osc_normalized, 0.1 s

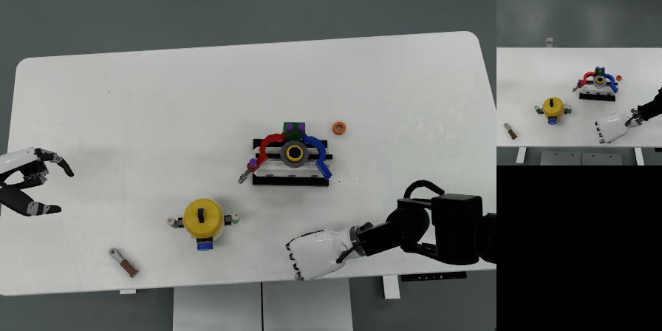R 226 -107 18, -33 -8 -94, -23 97 -1, 14, tips -41 130 186, -46 167 205, -49 122 152, -69 128 142, -89 134 133. L 348 347 220, -23 -83 -51, 97 -14 -20, 59, tips 37 84 198, 40 174 210, 44 111 155, 66 115 148, 87 119 142. Camera 158 27 959, 30 0 -95, 0 -100 0

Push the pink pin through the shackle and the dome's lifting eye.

[0.002, 0.000, -0.002, 0.000, 0.000, 0.000, 1.00, 0.000, 0.000, 0.000, 0.000, 0.000, 0.000, 0.000, 0.000, 0.000, 0.000, 0.000, 0.000, 0.000, 0.000, 0.000, 0.000, 0.000, 0.000, 0.000, 0.000, 0.000, -0.23, 0.000, 0.000, 0.000, 0.000, 0.000, 0.000, 0.000, 0.000, 0.000, 0.000, 0.000, 0.000, 0.000, 0.000, 0.000]
